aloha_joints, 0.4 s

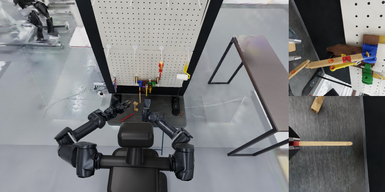R joints -32 -14 50 -78 -81 34 -64, 512 -56 99, 52 -7 -85, -11 -99 1, 8. L joints -28 48 -55 -97 57 7 -3, 534 105 229, 69 -66 -31, -65 -75 13, 23. Camera -149 -43 1369, 55 1 -83, 3 -100 1
[-0.491, 0.844, -0.953, -1.689, 1.001, 0.117, -0.051, 0.22, -0.553, -0.245, 0.871, -1.353, -1.412, 0.592, -1.121, 0.08]

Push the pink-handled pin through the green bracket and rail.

[-0.484, 0.881, -0.977, -1.752, 0.929, 0.110, -0.044, 0.21, -0.463, -0.347, 0.950, -1.650, -1.271, 0.515, -1.186, 0.00]
